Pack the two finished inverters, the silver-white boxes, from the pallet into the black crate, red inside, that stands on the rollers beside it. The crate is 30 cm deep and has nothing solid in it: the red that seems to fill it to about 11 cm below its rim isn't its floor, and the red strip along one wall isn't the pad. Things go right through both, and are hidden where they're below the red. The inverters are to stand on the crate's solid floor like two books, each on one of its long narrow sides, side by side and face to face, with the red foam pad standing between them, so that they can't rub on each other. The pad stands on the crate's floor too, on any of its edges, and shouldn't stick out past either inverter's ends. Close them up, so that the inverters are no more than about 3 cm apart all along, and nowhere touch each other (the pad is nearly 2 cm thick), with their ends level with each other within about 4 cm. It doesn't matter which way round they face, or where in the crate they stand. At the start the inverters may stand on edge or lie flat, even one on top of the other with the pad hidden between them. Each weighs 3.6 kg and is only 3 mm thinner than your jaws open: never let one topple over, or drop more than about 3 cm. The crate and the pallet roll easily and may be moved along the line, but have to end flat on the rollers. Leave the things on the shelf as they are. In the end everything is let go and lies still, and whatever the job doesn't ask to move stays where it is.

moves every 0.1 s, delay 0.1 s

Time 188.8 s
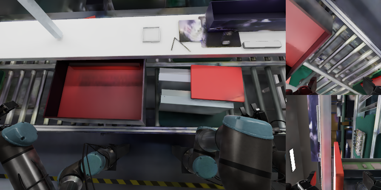C573 R626689294478500597500600500087 L336646279467586539424500435087

R480500527
R488500515
R494500507
R497500503
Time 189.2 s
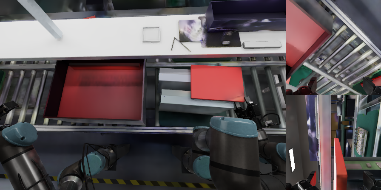C573 R621689302478500597500600500087 L336646279467586539424500435087

R498500501
hold
hold
hold
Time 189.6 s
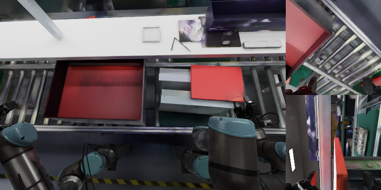C573 R620689303478500597500600500087 L336646279467586539424500435087

R501500500500500500460
R501500500500500500460
R501500500500500500460
hold
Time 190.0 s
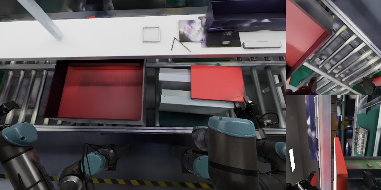C573 R620689303478500597500600500071 L336646279467586539424500435087

R501500500500500500460
R501500500500500500460
R500499500500500500460
R500499500500500500460
